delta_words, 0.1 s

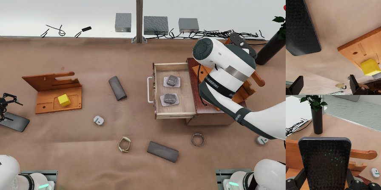R 431 638 464, 70 65 28, 43 -7 -90, 79. L -665 931 351, 71 68 -17, 37 -16 91, 88. Camera 1021, 2 89 45, 100 -2 0

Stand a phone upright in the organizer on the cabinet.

R left 14 down 13 away 52 tipaway 3 cw 2 close 40 L left 44 down 23 near 19 tipnear 7 ccw 2 tipleft 1 close 1
